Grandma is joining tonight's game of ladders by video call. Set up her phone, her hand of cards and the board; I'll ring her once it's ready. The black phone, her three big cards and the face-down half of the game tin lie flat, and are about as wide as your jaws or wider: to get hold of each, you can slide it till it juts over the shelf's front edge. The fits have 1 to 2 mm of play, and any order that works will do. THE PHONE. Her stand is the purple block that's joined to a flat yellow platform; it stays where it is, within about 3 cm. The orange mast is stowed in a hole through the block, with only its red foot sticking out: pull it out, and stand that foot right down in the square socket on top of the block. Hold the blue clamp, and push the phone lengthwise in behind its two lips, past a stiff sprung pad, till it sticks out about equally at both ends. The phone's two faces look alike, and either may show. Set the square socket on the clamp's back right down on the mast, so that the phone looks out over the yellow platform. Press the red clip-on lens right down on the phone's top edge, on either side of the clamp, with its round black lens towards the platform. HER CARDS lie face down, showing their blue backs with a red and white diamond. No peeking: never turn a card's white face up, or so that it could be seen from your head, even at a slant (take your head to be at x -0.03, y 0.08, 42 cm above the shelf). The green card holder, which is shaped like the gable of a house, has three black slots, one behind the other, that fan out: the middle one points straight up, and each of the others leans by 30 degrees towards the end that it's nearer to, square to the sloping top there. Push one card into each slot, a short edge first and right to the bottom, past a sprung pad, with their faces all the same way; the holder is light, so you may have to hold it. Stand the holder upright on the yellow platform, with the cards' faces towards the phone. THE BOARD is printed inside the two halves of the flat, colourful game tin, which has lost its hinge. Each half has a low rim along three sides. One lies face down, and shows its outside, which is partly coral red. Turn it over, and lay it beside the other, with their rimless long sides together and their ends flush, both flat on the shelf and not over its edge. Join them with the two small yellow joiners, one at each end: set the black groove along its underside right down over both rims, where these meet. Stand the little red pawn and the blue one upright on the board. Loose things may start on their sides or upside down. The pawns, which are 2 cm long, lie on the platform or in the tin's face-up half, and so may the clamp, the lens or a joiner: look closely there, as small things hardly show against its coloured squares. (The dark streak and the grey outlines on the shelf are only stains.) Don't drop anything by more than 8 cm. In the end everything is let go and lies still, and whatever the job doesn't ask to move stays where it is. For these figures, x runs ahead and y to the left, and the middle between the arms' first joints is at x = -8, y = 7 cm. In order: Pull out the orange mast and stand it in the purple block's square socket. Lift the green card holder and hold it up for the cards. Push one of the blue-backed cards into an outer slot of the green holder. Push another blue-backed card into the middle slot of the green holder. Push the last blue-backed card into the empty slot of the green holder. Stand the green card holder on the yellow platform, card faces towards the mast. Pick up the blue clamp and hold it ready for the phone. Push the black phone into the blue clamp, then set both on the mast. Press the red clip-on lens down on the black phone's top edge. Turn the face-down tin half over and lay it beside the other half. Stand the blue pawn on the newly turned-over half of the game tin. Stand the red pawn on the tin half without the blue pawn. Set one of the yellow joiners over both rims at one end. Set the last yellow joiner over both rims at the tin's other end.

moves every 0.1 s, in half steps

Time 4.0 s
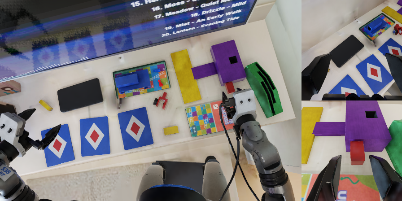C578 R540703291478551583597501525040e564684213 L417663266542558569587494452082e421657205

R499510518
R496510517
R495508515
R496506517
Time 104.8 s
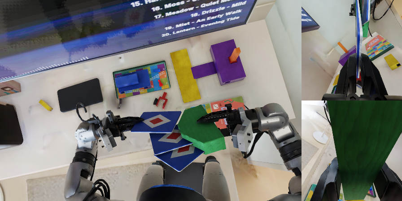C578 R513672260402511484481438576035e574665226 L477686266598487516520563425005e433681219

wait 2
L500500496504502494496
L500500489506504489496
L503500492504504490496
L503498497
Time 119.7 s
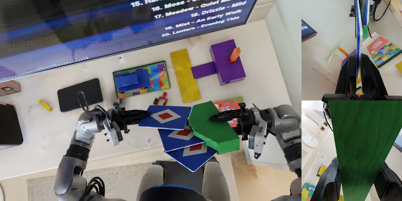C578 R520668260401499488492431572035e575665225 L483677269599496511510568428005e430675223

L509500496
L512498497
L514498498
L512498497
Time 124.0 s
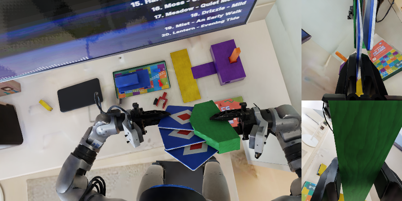C578 R520668261401500489492431572035e575665225 L496675268599499513510568427007e430675224

L497498499497500499521
L497500499497500499515
R504498505 L499500498
R504498505 L483500496
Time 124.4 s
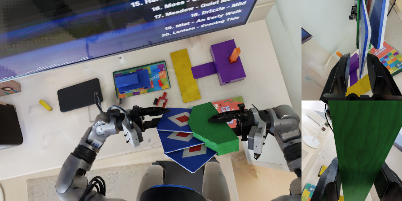C578 R520668260401499487491431572035e575665225 L496675268599498513511567427024e430675223

R504498505 L467502494
R504498505 L437502490
R502498504e504486505 L418498491
R496504521514516481490e512468502 L439494493
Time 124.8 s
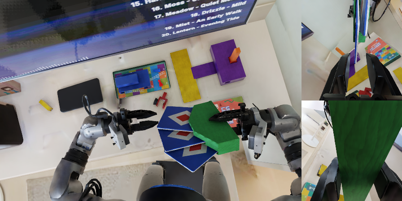C578 R520668261401500490492430571035e575663225 L486676266599499513510566426024e428673220

R490512539526530463490 L471492497
R483524546535536448490 L491496499
R478522551540536446490 L494500500
R475518569540538446490 L496500502
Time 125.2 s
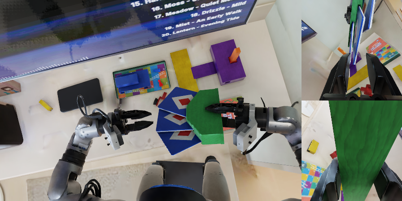C578 R518671269405528513485422560035e578656225 L484675266599498513511567426024e427672220

R472516583540538446490
R471516606541540448490 L511494517509476505530
R473516622541540448490 L527488532518452507530
R473522631537540449490 L542486539526440515517
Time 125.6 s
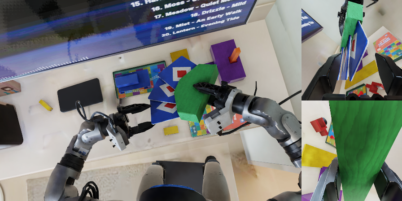C578 R511672287422547540472415545035e575654231 L486674270595499530522570432052e426671217

R480524637536544446490 L545478546530436515500
R494520594523532462490 L544474549530434515500e509524490
R513512551512520477490 L540476548530432515500e525546507
R514504518505508491490 L524484531520454511500
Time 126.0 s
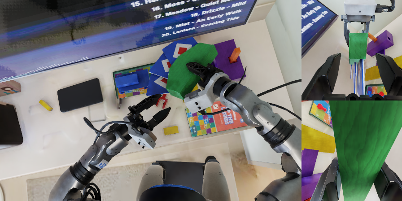C578 R509676300439556556462417541035e568655240 L493670277581498559537580452053e427674215

R504496509 L508492514512476508500
R500492506 L499504503504494505500
R500492506
R500492504
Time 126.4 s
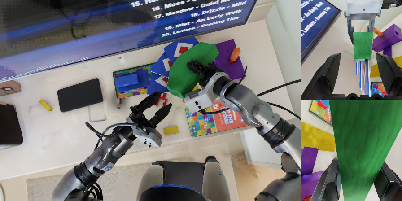C578 R509676301440556557461417540035e568655240 L494670279574498567539583460053e428676216

R497494503
R499496503
hold
hold
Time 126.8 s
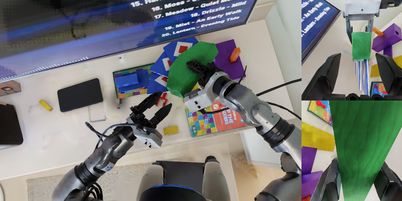C578 R509676301440556558461417540035e568655240 L494670279574498567538583460053e428676216

hold
L520502511499498498500
L536506524
L544508531
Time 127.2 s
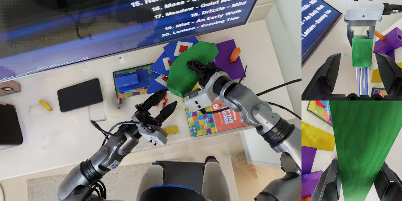C578 R509676301440555558461417540035e568655240 L498669281574495567541583461053e431679220

L536516533494498502500
L528514525
L521512524
L517506519
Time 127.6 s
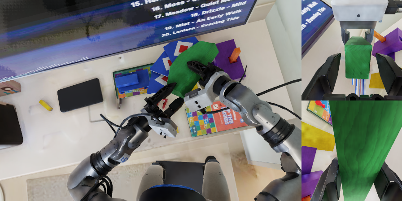C578 R509675301440555558461417540035e568655240 L503671284574497567541582459053e436681225

L516504517
L513502516
L513500514
L509498511
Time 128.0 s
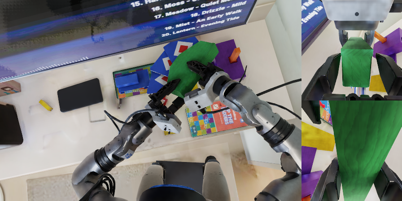C578 R509675301440555558461417540035e568655240 L506671287574497567540582459053e438682228

L508498509
L509498511
L508498509501500502460
L504498505501500502460
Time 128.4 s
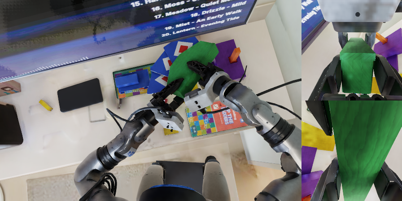C578 R509676301440556558461417540035e568655240 L507671289573497568541582459037e439682229

L501498502501500502461
L503500501501500502466
R497496499 L503500501501500502466
L503500501501500502466
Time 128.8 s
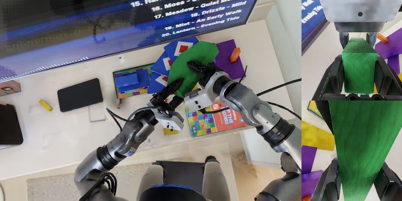C578 R509676301440556558461417540035e568655240 L507671289573497568540582460035e439682229

hold
hold
hold
R497498497
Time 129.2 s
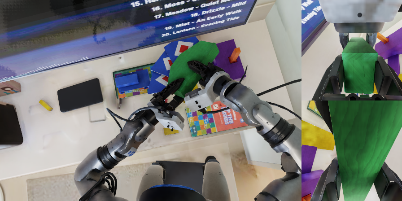C578 R510676301441556558461417540035e568655240 L507671289573497568540583460035e440682229

hold
hold
hold
hold
R498500501500500500520
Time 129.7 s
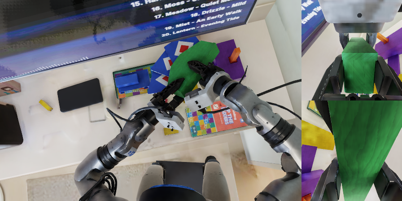C578 R510675301441556558461417540036e568655240 L507671289573497568540583460035e440682230

R500500500500500500519
R500502500500500500517
R504506498 L498494501
R510500493 L498494501
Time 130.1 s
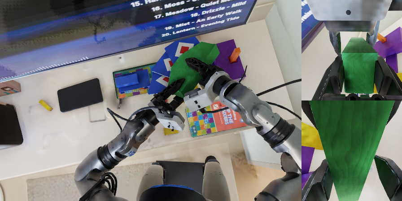C578 R509674301440554559462416539053e568655240 L508672289574499568539582459034e440682230

R518494486 L498494501
R532482473 L498494501
R546474465 L498496501
R552468458
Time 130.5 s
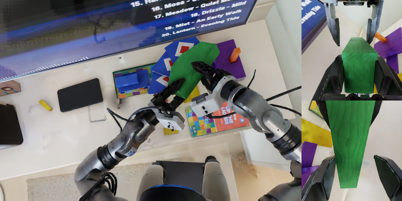C578 R514669297440554559462416538054e572652236 L507671289574498568539583460034e440682230

R551468457
R535470464492520517500
R524478475484538535500
R516480480479552548500
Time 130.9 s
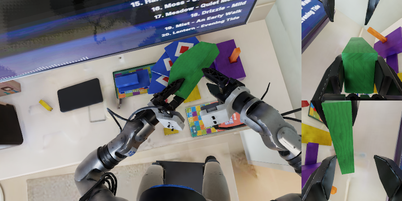C578 R518663291439548563474413542054e577648229 L507672289573499568539583459034e440682230

R522480484478556551500
R518484475473552550500
R516486465470548552500
R508490453462538553500
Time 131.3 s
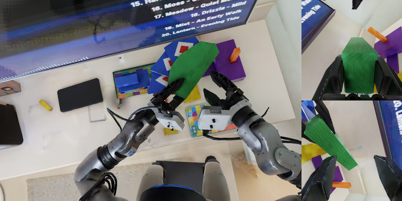C578 R518656286444536575517417553054e578650227 L507671289573498568539583460034e440682230

R507496445455532554500
R512504445448520552500
R517512447442508548500
R523514451437500546500e515514463 L504496474523510503490
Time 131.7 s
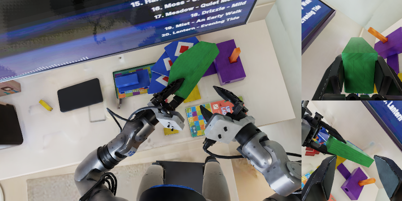C578 R518653275439536570549448570054e576658229 L507671288574497568539583461034e439682229

R520512455436494549500e521506452 L508492447547520508490
R518508451439488550500 L513492427565530514490
R518502449443486555500 L517494421568534517490
R532500441447484549500 L516498419567534515490
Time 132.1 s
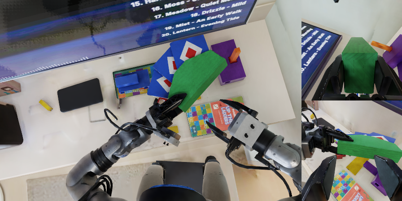C578 R522654267424537554554489583054e578660220 L508668278584481551529595488034e435680226

R545502433450484545500 L512502421567532515490
R564502421455482538500e509520418 L509504424565530516490
R577502411461482536500e506514406 L507504430565530516490
R592502409468484531500 L507504439565530516490
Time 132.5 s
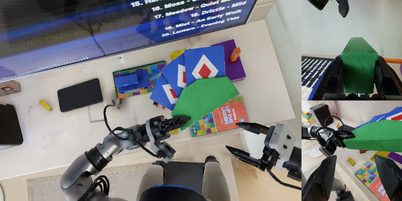C578 R530654254412530538545520587054e579664209 L510668266592473527522596518034e433677225

R597498407471482530500 L504504448565530516490
R568500441482490519500 L500506459565528516490
R535500474491496508500 L499506466565526516490
R508502492494498502500e501480478 L495504474565526516490
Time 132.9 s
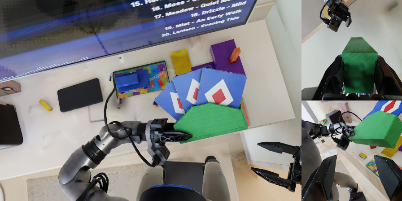C578 R542652243407521530535532588054e579665197 L511667256597476498522583551034e433674229

R506508498492498501500e503476477 L495502478567526515490
R500506496493496503500 L493504483566526513490
R501504497493498503500 L494504485566524513490
R500508496490498502500 L494504485565524514490
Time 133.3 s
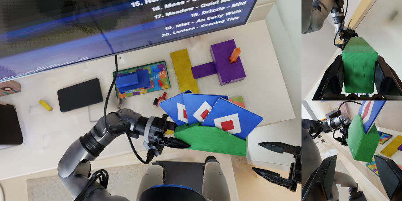C578 R542653243407522529535533588054e579662194 L509667251595494470528555578034e434670235

R501506497492500501500 L494502485566526513490
L496500491544516505490
Re502488488 L498500501520506502490
Re502488490 L500500506
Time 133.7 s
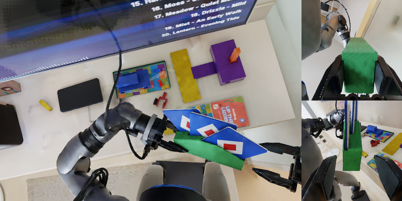C578 R543654243407522529535536587054e579661194 L509668249591507460535538586034e434667237

L500496506
L501496508
L501496508
L501496508
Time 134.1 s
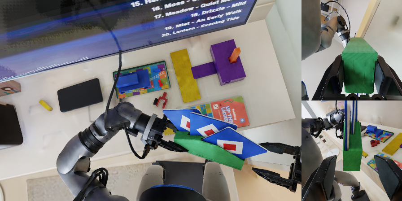C578 R542653243407522529535536587054e579661193 L509668249592507460534538586034e434667237

L502496506
L501498502
hold
hold
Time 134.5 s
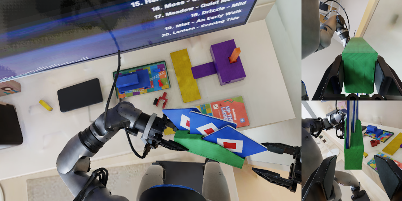C578 R542654243407522529535536587054e579660193 L509668250592506461534537586034e434666238

hold
hold
R482510503499500503500
R470516506497498503500
R467518503495496504500
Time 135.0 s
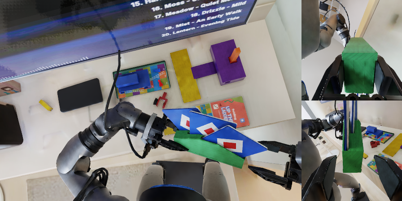C578 R540655244407521529535536586054e579662193 L509667250592506461534537586034e434666238

R468514502495498504500
R471510504
R473508503
R477506503
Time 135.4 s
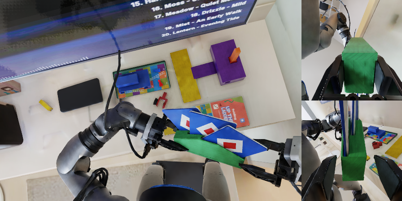C578 R536656245406520529535538586054e578664195 L509668250592506461534537586034e434667237

R479506502
R483506501
R483506501
R483504501
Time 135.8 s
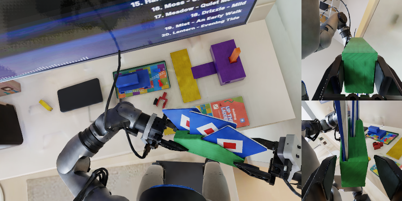C578 R533657246406520529535538586054e578664196 L509668250592506461534537586034e434667237

R487502499498498501460
R491502499498498501460
R496502500498498501460
R497502499500498500466
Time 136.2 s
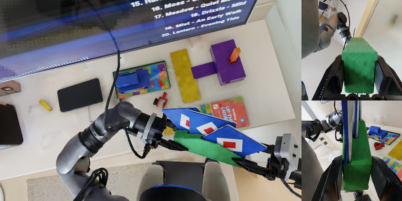C578 R532657246406520528534539586034e578665196 L509668250592506462533537587034e434666237

R497502499500498500466
R497502499500498500466
hold
hold
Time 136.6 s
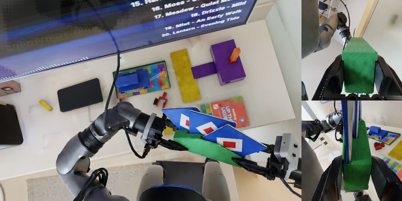C578 R532657246406520528534539586034e578665196 L509668250592506462533538587034e434666237

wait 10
L502498499500500500520
L502498499498502501520
L502498499498500501517
L500504504
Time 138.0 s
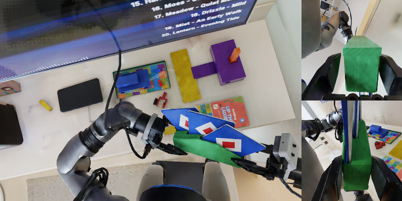C578 R532658245406521527533539586034e578665196 L509667249592505460535537586053e434666238

L489504509e491480499
L478504514e488474497
L457500521
L445498523
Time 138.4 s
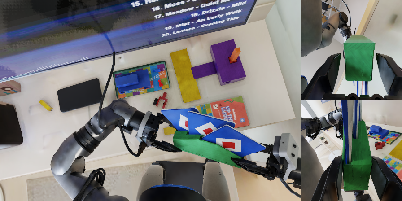C578 R532658245406520527533539586034e578665197 L505667251592506461534538586053e432663237

L433496531
L429498532
R514524512494524496490 L452500525
R529550522489546494490 L478500514e496478500
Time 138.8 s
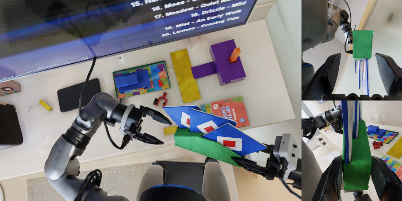C578 R533660247409521534540540582034e577667195 L494666256592505461534539586053e430660235

R532578539500554485490 L493500505e496478502
R525588548514546477490 L496502502
R510598565527534467490 L498506501
R497600571530524463490 L499502503
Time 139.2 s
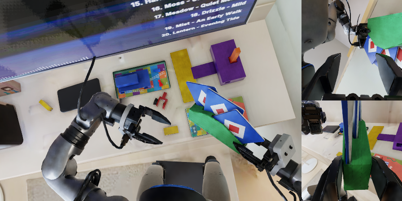C578 R537675256425527560566528570034e569676190 L494666256592506461534538586053e430658235

R470590578536514461490
R449578580536506463490
R431558583533514475490
R423548585529528488490 Le500484504
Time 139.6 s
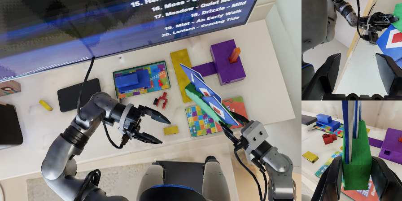C578 R530687271436526572576502566034e560685194 L494666256592506461534538586053e429658235

R414530584527544502490 Le500482504
R410518586527554508490e404544534
R408510585527558512490 L500506500
R432500550520534507490e436518529 L500502500e501496502
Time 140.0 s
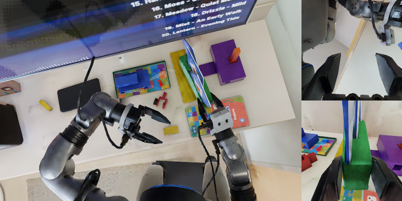C578 R518693286463514592593500537034e546692200 L494666256592506462533538586053e429656235

R459494517512512502490e481504517 Le501494502
R480486498508498499490e517498508 Le501494502
R484482498505498502490e519498509 Le501496502
R480480498507496506490e517498510 Le501498502
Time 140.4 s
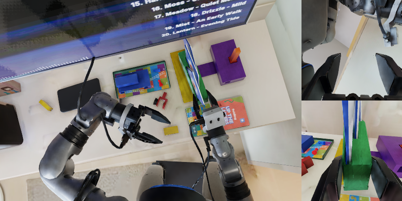C578 R516694288468513594594497533034e544693202 L494667256592506462533539586053e429655235

R481480497506496504490e517496510 Le501498502
R458486529514518512490
R465492530512520508490
R476502521508514503490
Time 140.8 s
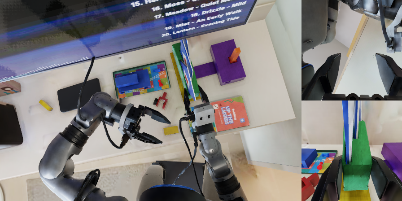C578 R510692291473505596596502527034e540693206 L494666256592506461534538586053e429655235

R500510500501504493490
R504504500
hold
hold
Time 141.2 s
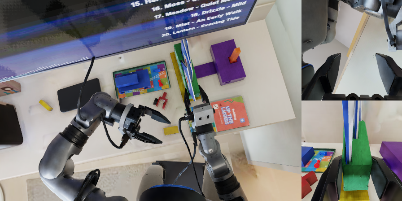C578 R511692292475505597597500525034e541693206 L494666256592506461534538586053e429655235

hold
hold
hold
hold
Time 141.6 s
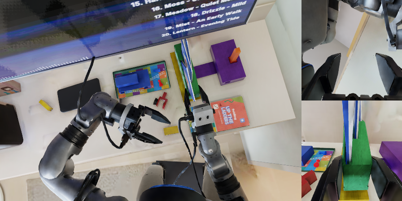C578 R511693291475506597597499525034e541693206 L494666256592506461533538586053e429655235

R498508501
R498514501503500501490
R500518500
R499518498
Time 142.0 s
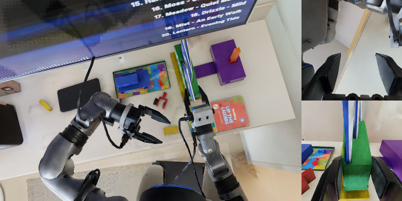C578 R511695292475504597597499525034e541693206 L494666256592506461533538586053e429655235

R499516498502500504490
R499516498
R499516498
R499512498
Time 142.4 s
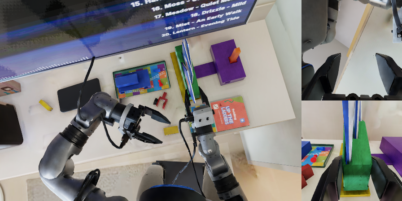C578 R511697291476503597597499524034e541693205 L494666256592506461533538586053e429655235

R497508499
hold
hold
hold
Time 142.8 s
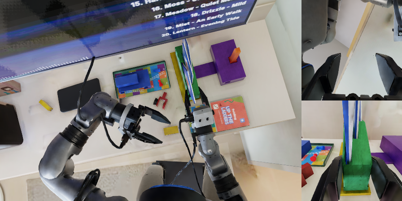C578 R511698291476503597597499524034e541693205 L494666256592506461533538586053e429655235

hold
hold
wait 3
R500500500499500498520
R503500501499500498520
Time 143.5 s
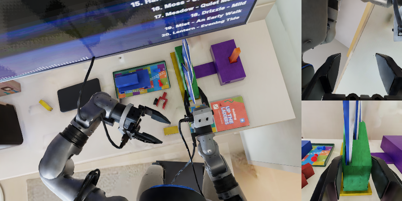C578 R511698291476503597597500524043e540693205 L494666256592506461533538586053e429655235

R503500501500500500518
R503504501
R505504485
R508502468
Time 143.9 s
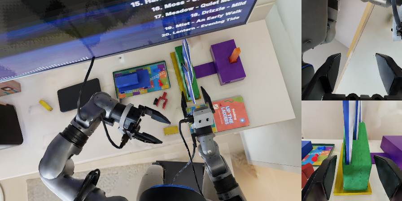C578 R511698290476503597597500524053e541693204 L494666256592506461533538586053e429655235

R516492439
R519482422
R512480445 L517490510498476505529
R503484477 L536480519493452509529e482470473
